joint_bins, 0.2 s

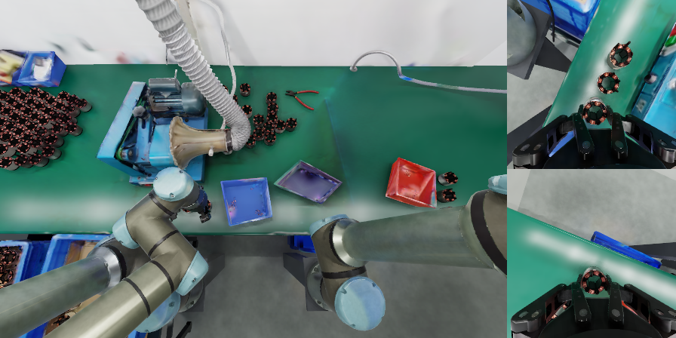R joints 11 -75 118 -135 -90 -99, 229 -711 49, 1 0 -100, -35 94 0, 49. L joints 46 -112 153 -131 -91 21, 260 182 50, 0 0 -100, 90 43 0, 49. Camera 150 6 788, 32 0 -95, 0 -100 0

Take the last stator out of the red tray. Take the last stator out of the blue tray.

128 129 128 126 128 128 102 128 131 129 124 128 128 102
